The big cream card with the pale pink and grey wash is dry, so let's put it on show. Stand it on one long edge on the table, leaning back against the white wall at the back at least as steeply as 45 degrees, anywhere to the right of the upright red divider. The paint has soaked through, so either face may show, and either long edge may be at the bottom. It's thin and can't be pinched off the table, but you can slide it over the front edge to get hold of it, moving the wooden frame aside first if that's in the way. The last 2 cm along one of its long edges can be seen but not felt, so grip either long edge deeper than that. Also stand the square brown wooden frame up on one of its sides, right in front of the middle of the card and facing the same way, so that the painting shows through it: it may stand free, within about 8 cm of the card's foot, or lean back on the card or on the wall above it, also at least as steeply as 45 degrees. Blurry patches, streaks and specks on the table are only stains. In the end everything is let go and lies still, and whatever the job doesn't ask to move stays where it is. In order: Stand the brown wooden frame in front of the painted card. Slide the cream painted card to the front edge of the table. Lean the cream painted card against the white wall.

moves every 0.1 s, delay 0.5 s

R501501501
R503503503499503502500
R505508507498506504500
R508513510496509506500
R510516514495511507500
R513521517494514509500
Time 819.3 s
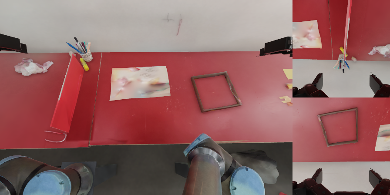C567 R598584324501588548400500501087 L407578322502586551400503498087

R513524520494517509500
R514529522493519510500
R513533524492521510500
R513538525491522510500
R511541526490523509500
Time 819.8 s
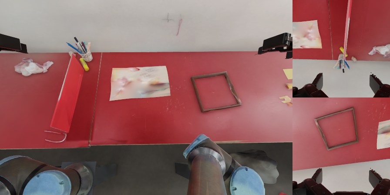C567 R601588328499590543401493513087 L407578322502586551400503498087

R510544526490524508500
R508547527490525508500
R506549526490525507500
R504551525489525506500
R502550523490524504500
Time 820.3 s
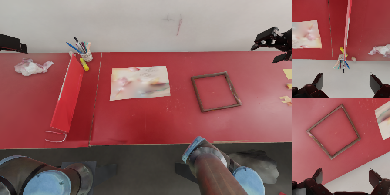C567 R607603339497594533412482545087 L407578322502586551400503498087

R500550521490524502500
R498549518491523501500
R496548515491521501500
R496544514493519500500
R496540512494517500500
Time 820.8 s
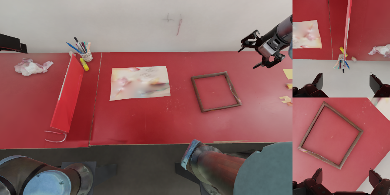C567 R610625350496598518439483577087 L407578322502586551400503498087

R496534509495515499500
R496528507495512499500
R497521505496508499500
R498513504498505500500
R500505501
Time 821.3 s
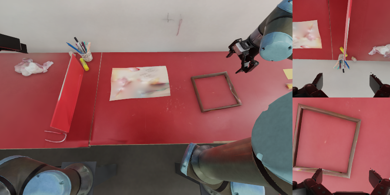C567 R609646358498600506468494595087 L407578322502586551400503498087

R500501501
hold
hold
hold
R496506502500500500490
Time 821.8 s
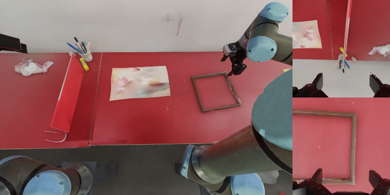C567 R607656360500600500483500599087 L407578322502586551400503498087

R493510504500500500490
R491514505500500500491
R491513505
R493510503
R493510504500499500482
R493511504500499500482
R491514505500500500482
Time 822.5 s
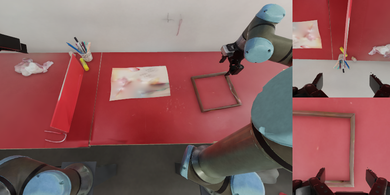C567 R606659361500600500483500599077 L407578322502586551400503498087

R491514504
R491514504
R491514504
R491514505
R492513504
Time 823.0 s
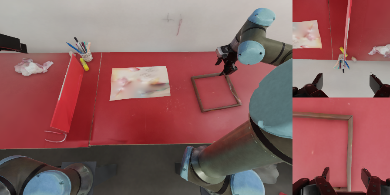C567 R603664363500600500483500598061 L407578322502586551400503498087

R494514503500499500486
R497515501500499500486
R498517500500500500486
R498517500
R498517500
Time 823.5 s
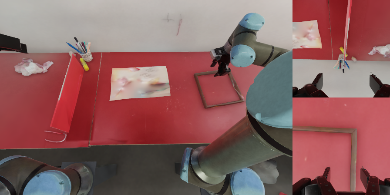C567 R599670365500600500483500599059 L407578322502586551400503498087

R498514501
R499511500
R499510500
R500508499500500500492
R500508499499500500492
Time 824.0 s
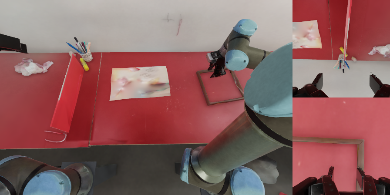C567 R598677366500600500483500599046 L407578322502586551400503498087

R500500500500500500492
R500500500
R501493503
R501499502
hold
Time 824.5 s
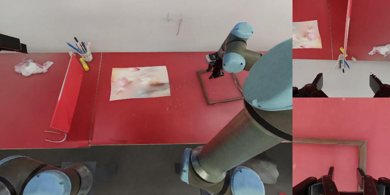C567 R598680366500600501483499599042 L407578322502586551400503498087

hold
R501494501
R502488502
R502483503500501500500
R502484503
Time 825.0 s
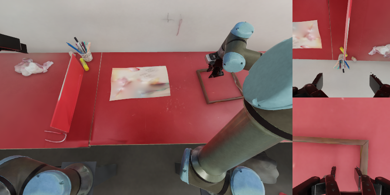C567 R598680367500600501483499599037 L407578322502586551400503498087

R505490506500501500511
R509495510500501500511
R512498513500501500510
R512499512
R511499512
R511499512
R511500513
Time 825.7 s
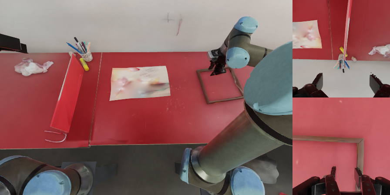C567 R599674368500600500484500599042 L407578322502586551400503498087

R508500508
R505505506
R504510505
R506514507
R507514507
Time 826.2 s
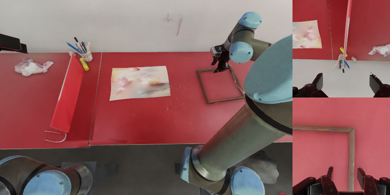C567 R604674374500600500485500599048 L407578322502586551400503498087

R504509504
R502507502500500500494
R500507501500500500494
R500508500500500500490
R500507500500500500495
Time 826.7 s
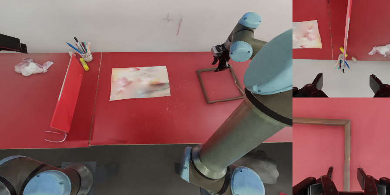C567 R607678377500600500485500599048 L407578322502586551400503498087

R500505500500500500492
R500504500500500500495
R500502500500500500462
R500501499500500500466
R500500500500500500466
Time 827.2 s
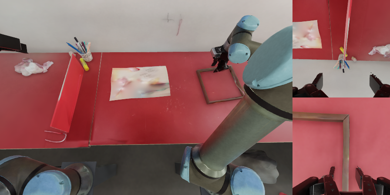C567 R607681378500600500485500599040 L407578322502586551400503498087

R500500500500500500477
R500500500500500500486
R500500500500500500486
R500500500500500500486
hold
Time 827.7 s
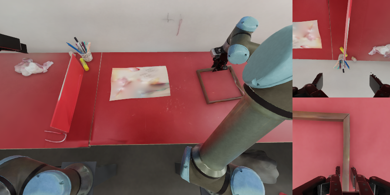C567 R607682378500600500485500599018 L407578322502586551400503498087

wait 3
R500494500
R500488500
R500483500
R500482501
R500482501
R500481501
R500481500
R500482500
R500483501
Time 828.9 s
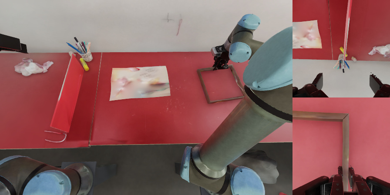C567 R607679377500600500485500599014 L407578322502586551400503498087

R501483501
R500482501
R500481500
R500482501
R500488500
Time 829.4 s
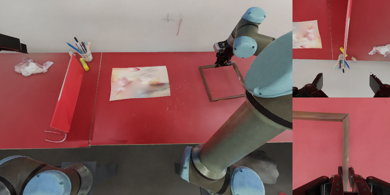C567 R607671377500600500485500599014 L407578322502586551400503498087

R500494501
hold
hold
hold
R500498501501500500490
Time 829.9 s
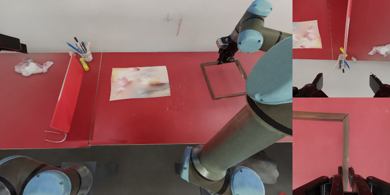C567 R607664377500600500485500599014 L407578322502586551400503498087

R501496503504501500490
R502492507509503501490
R504488509514505501490
R504483511518506502490
R505477512521507502490
R505471512523507503490
R504465510525507503490
R503460507527506503490
